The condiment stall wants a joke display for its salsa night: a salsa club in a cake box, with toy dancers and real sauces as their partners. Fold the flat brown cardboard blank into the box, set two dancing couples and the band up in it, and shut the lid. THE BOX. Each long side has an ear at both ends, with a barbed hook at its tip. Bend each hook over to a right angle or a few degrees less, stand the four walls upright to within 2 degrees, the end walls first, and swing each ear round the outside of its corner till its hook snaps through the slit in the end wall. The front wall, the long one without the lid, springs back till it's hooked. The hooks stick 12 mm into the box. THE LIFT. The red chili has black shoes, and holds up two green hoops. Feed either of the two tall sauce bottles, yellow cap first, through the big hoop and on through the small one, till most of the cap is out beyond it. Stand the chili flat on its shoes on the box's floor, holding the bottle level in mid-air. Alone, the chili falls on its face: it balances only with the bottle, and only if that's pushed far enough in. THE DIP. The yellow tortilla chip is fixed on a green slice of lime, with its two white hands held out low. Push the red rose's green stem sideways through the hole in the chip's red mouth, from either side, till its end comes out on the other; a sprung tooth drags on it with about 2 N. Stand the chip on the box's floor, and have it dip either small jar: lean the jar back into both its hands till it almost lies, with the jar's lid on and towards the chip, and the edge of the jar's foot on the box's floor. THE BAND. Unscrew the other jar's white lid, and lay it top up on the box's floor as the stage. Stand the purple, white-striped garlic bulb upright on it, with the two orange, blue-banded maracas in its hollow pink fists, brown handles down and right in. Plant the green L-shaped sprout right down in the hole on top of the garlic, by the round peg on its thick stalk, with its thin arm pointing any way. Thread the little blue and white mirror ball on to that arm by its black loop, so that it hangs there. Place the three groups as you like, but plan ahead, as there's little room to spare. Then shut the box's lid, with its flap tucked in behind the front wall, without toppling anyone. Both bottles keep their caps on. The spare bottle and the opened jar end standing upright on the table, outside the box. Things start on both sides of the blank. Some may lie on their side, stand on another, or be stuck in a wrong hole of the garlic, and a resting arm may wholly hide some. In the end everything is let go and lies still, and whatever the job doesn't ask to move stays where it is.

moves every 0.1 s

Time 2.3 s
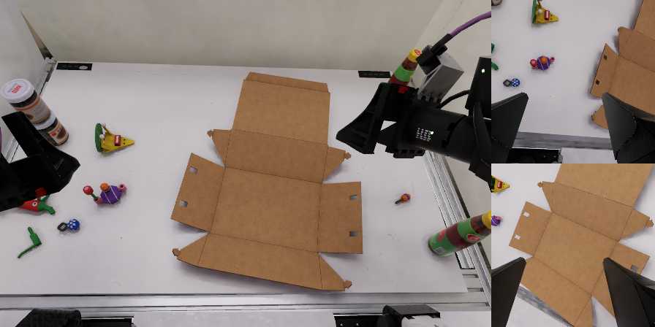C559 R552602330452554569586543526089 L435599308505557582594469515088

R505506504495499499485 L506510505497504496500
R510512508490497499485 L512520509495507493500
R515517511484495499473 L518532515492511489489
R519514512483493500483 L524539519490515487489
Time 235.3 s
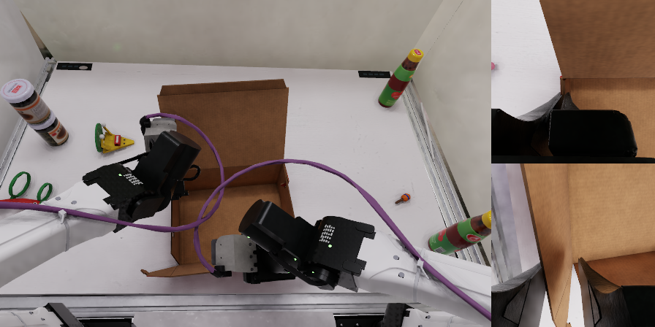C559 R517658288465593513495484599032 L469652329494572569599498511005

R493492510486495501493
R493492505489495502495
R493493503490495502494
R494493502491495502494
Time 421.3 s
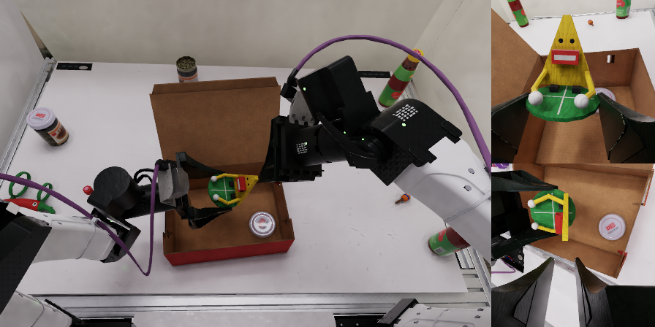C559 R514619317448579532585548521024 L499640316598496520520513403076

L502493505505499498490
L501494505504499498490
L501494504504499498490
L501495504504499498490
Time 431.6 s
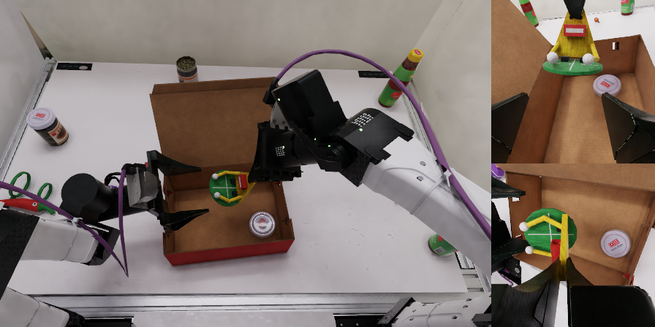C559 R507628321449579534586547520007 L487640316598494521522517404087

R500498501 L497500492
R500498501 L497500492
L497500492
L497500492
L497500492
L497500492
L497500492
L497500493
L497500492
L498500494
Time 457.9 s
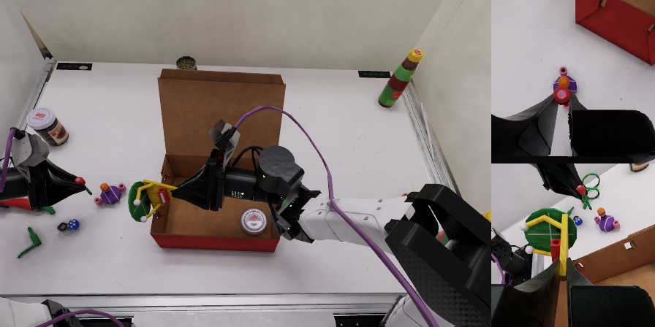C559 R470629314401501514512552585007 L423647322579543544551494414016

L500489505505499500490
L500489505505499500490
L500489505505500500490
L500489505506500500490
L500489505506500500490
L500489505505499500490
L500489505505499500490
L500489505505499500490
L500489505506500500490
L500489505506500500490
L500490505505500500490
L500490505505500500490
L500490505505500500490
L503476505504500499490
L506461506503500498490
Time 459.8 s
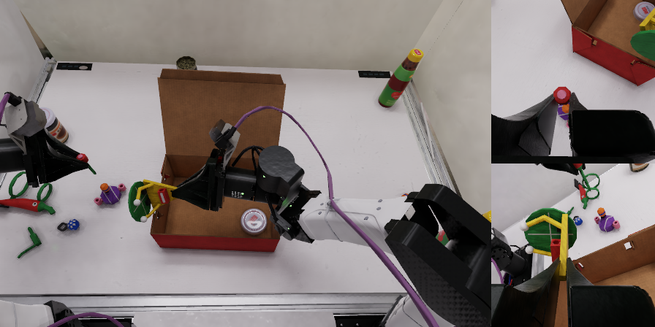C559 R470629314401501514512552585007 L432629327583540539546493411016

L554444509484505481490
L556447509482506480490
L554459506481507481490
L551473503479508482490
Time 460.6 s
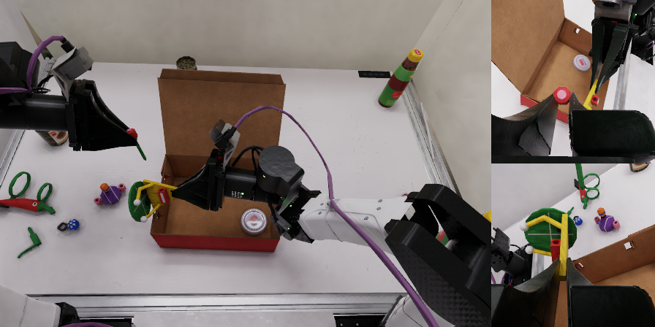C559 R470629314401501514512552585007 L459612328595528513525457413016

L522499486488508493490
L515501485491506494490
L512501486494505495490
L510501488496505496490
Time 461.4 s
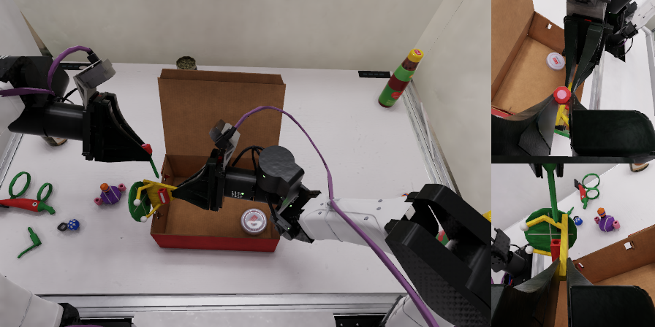C559 R470629314401501514512552585007 L465613320597525501515446417016

L505508496499501497490
L505508496499501497490
L504505498501501497490
L503500500503500497490
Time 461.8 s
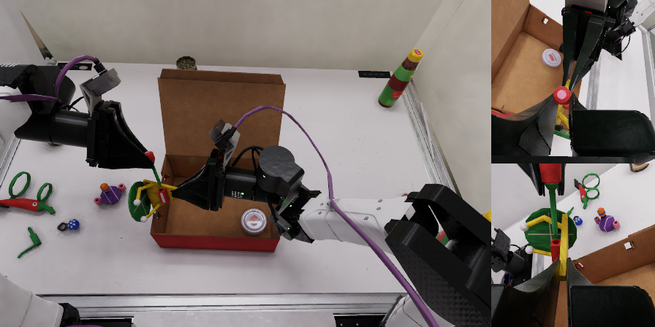C559 R470629314401501514512552585007 L466616319597525500515443419016

L503497501503500497490
L503497501503500497490
L503495501503500497490
L503495501503500497490
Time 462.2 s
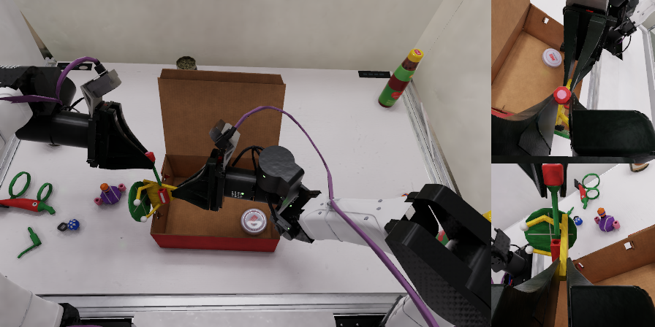C559 R470629314401501514512552585007 L466617319597525500515443419016

L503495501503500497490
L503495501503500497490
L503495501503500497490
L503495500503500497490
L503495500502500497490
L503495500502500497490
L502494500502500497490
L502494500502500497490
L503494500502500497490
L503494500502500497490
L503494500502500497490
L502494500502500497490
L502494500502500497490
L503494500502500497490
L503494500502500497490
L503494500502500497490
L502494500502500497490
L503494500502500497490
L502495500502500498490
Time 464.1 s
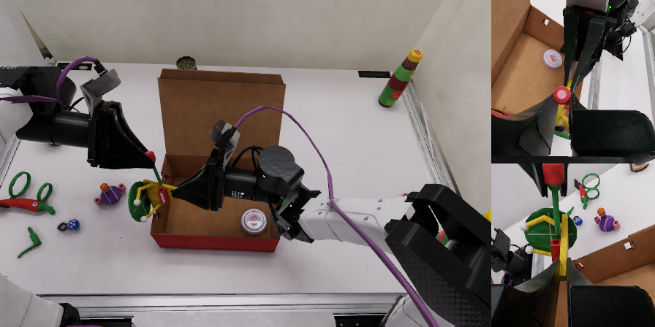C559 R470629314401501514512552585007 L466617319597525500514443419016

L502496500
L502496500502500498490
L501498499501502501490
L499499498501503505490
L499500497500504506490
L497504498500504508490
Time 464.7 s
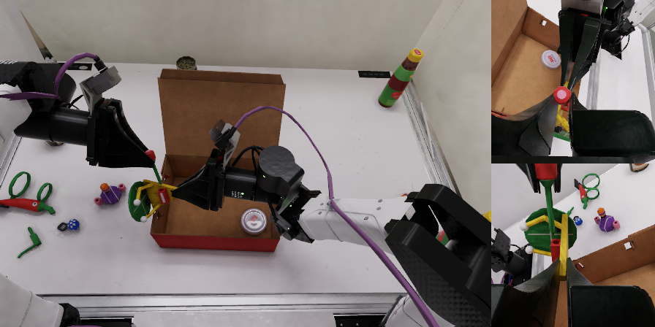C559 R470629314401501514512552585007 L466615318597526498513444418016

L497508499499503507490
L497510500498502506490
L497508501499502505490
L497507502500501504490
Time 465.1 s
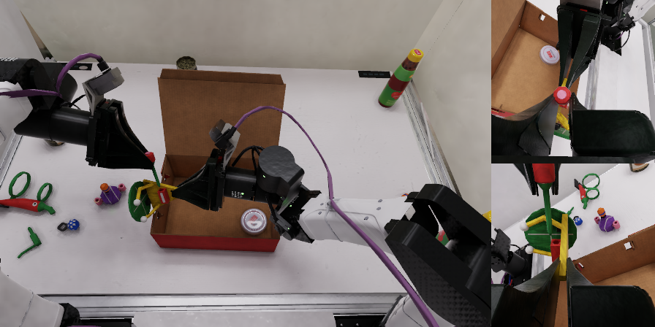C559 R470629314401501514512552585007 L466615318596528497514444419016

L498506502500501504490
L498506502500501503490
L498506502500501503490
L498506502500501503490
L498506502500501503490
L498506502500501503490
L498506502
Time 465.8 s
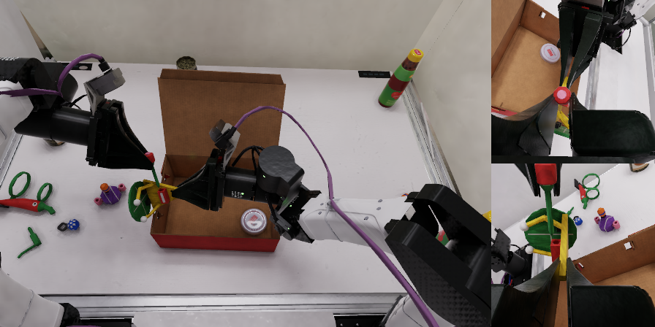C559 R470629314401501514512552585007 L466616318595530496515443419016

L499504502
L499502501
hold
hold
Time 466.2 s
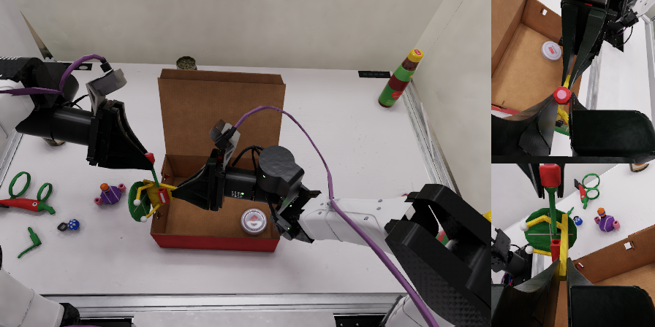C559 R470629314401501514512552585007 L466617318595531496515444419016

hold
hold
L501504499
L501507497
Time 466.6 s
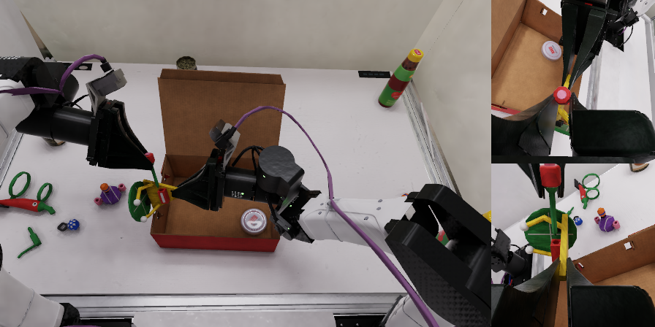C559 R470629314401501514512552585007 L466617318595531496515444419016

L502510495
L503513493
L503512493
R500498501 L503511492
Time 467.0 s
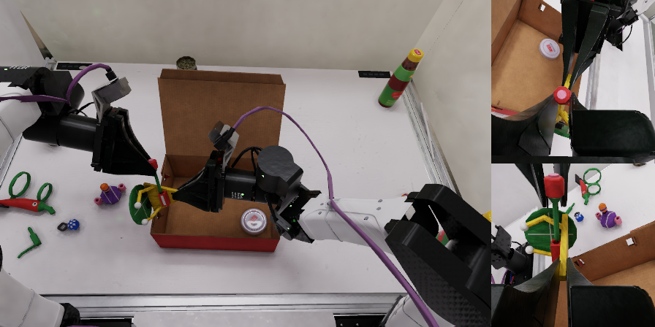C559 R471631313401503512512553584007 L467621317595530495514442420016

R500496502 L502511492503500501490
R500495502 L501511492503499501490
R500496502 L501511494503499502490
R500497502 L500510495504499502490
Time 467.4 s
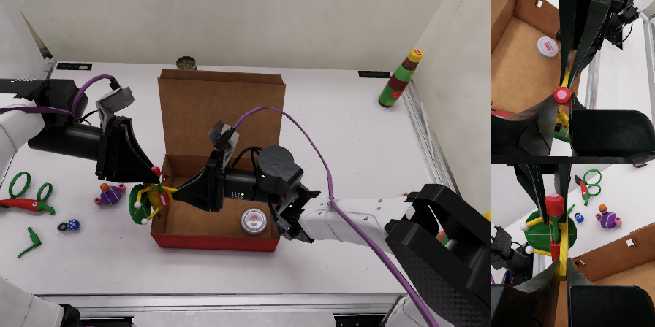C559 R471630313401503512512552584007 L468623314595529495514442420016

R500497502 L500509495503499502490
R500497502 L500510495503500502490
R500497502 L501511495503500502490
R500497502 L501511495503500502490
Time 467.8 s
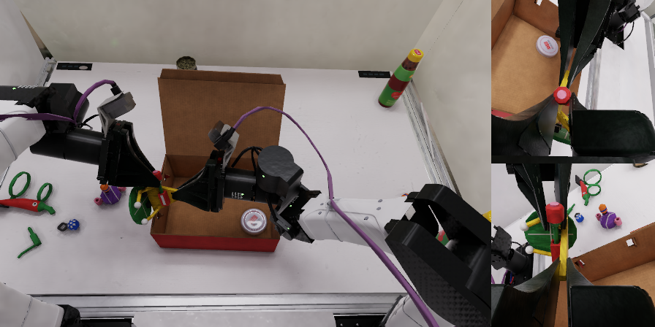C559 R471630313401503512512553584007 L468625313595529495514442420016

R500497502 L500509495
R500496502 L500507496
R500496502 L500506497
R500496502 L500505497
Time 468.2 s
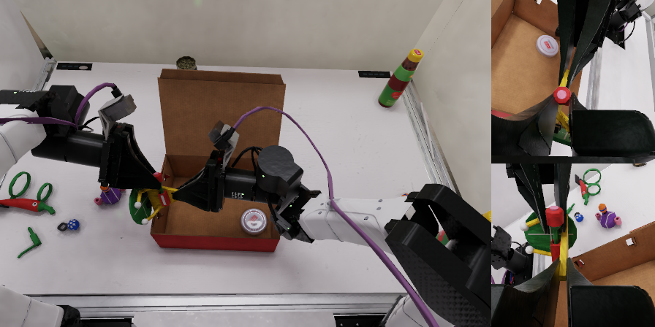C559 R471630313401503512512553584007 L468626313595529495514442419016

R500496502 L499505497
R500496501 L499505497
R500496501 L499505497
R499496501 L499505497
R500497501 L499505497
R500497501 L499505497
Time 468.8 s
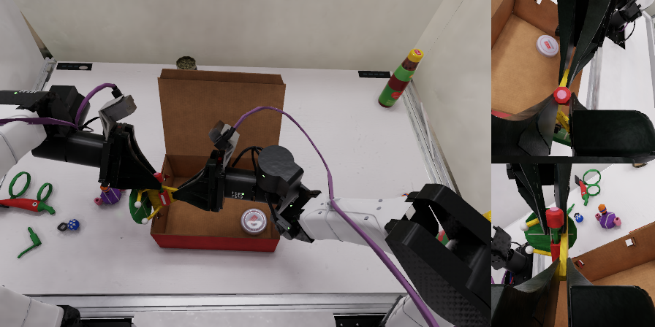C559 R471630313401502512512552584007 L468626313595529495514443419016

R499497501 L499505497
R500498501 L499504498
R500498501 L499504499
R500498501 L499504499
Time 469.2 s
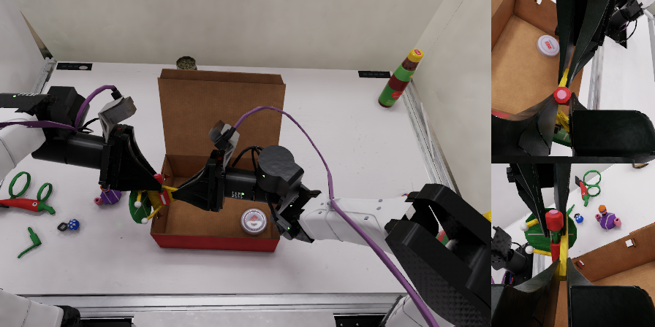C559 R471630313401502512512552584007 L468626313595530496514444418016

R500498501 L499504499
R500498501 L499504499
R500498501 L499506497
R500498501 L499508496
R499498501 L499508496
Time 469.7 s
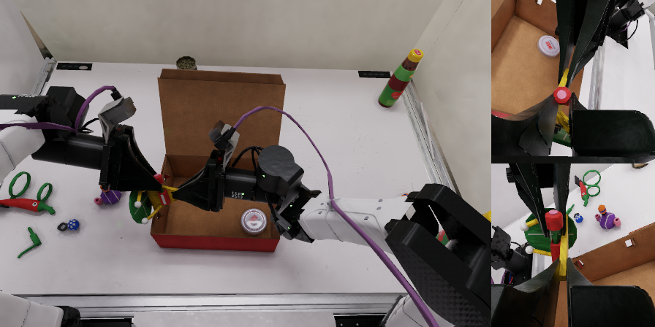C559 R471630313401502512512552585007 L468626312595530497514445418016

R500498501 L499507497
R499497501 L499507498
R499497501 L499507497
R499497501 L499507497
R499497501 L499507497
R499497501 L499507497
R499497501 L499507497
R499497501 L499509496
R500497501 L499511494
R500497501 L499511495
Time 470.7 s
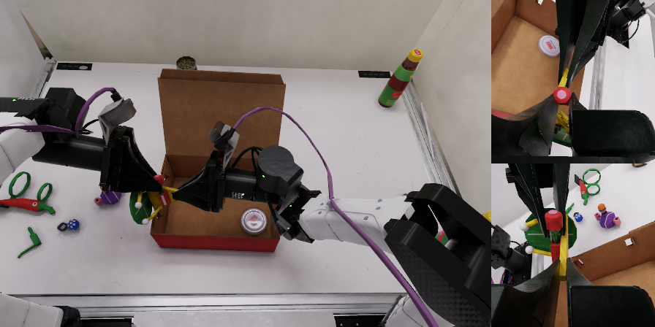C559 R471631313401503512512552585007 L468627312596529497514445417016

R499496501 L499510495
R499495502 L499509496498501502490
R499495502 L499508496498501502490
R499494502 L499508496498501502490
R499494502 L499508496498501502490
R499494502 L499508496498501502490
R499494502 L499508496498501502490
R499494502 L499507497498501502490
R499494502 L499505498498501502490
R499494502 L499503499498501502490
R499494502 L500502499498501502490
R499494502 L500500500498501502490
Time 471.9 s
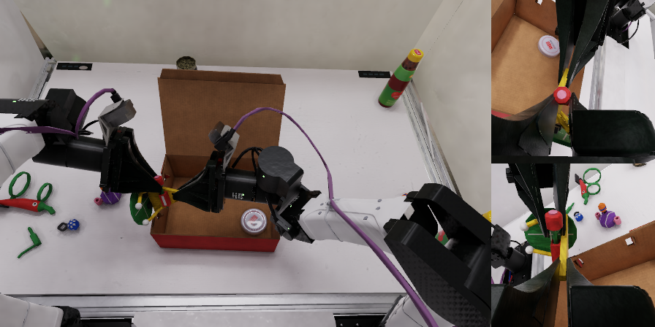C559 R471631313401503512512552585007 L468627312596529497514445417016

R499495502 L500499501498501502490
R499496501 L500500500498501502514
R499497501 L500502499497501502509
L500503498497501502508
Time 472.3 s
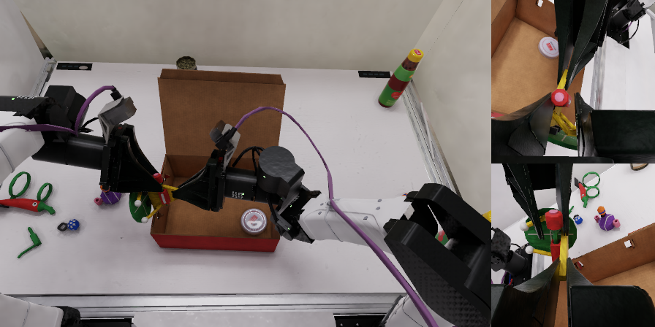C559 R471630314401501513512552584007 L469626313596529497514446417025

L499504499497500502500
L499504499497500502500
L499504499497500502500
L498500501497500502500
L496497504497500502500
L495490507497500502500
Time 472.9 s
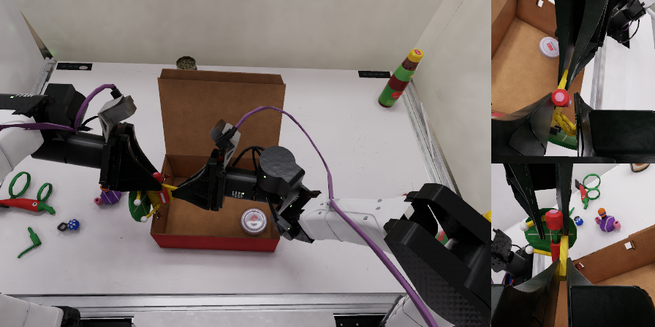C559 R471629314401500513512552585007 L469625313595530497514447416025

L494486510496500501500
R501505498 L494486509496499500500
R501510497498499497494 L495486507496499499500
R502513495497498496494 L496489504497499499500
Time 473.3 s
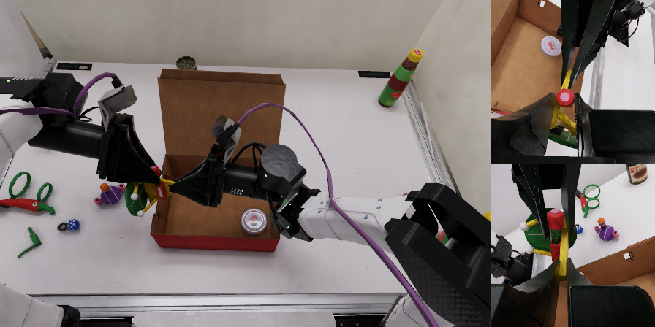C559 R470626315401496515511549586007 L468622315594533495515446417025

R502514495497498495494 L497491504
R502516495496498495494 L497493504499499497500
R502517495496498494494 L498494504499499497500
R502517494496498494494 L498494504499498497500
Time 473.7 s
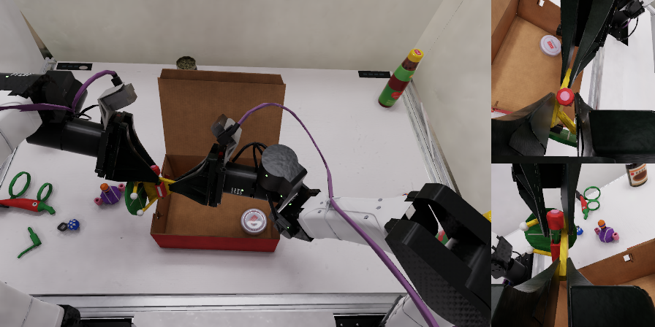C559 R470625315401496515511549587007 L468622315594534494515446417025

R502517494496498494494 L498494504498498497500
R502517494496498494494 L498495504498498497500
R502517495496498494494 L498494504499498497500
R502517495496498494494 L498494504498498497500
R502517495495498494494 L498494504498498497500
R502517495495498494494 L498494504498498497500
R502517495495498495494 L498494504498498497500
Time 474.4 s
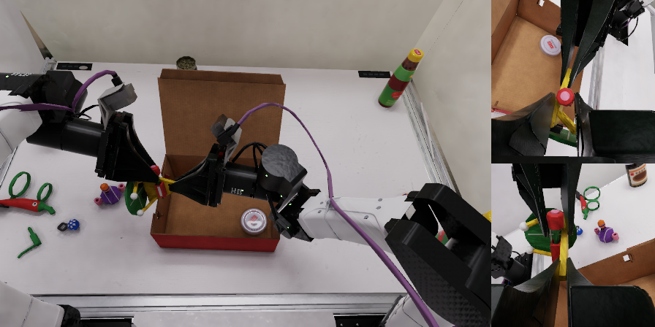C559 R470625315401496515511548587007 L468622315594534494515446417025

R502516494495498495494 L498494504498498497500
R502517494495498495494 L498495504499498497500
R502517494495498495494 L498495504500498497500
R502516494495498495494 L500496503501499497500
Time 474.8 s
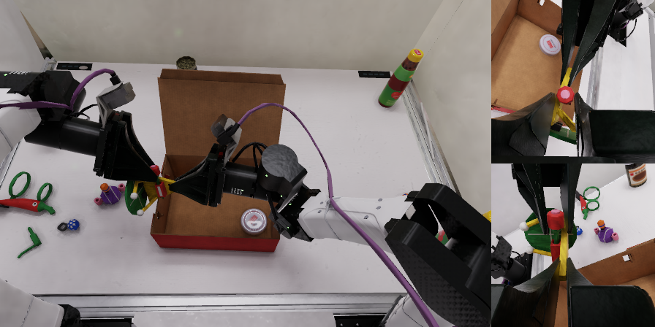C559 R470625315401496515511548587007 L467621315594534495516444419025

R502517494495498495494 L500496503501499497500
R502516494495498495494 L501496503501499497500
R502516494495498495494 L501496503501499497500
R502516494495498495494 L501496503501499497500
R502517494495498495494 L501496503501499497500
R502517494495498495494 L500496503501499497500
R502516494495498495494 L501496503501499497500
R502516494495498495494 L501496503501500497500
R502516494495498495494 L501496502
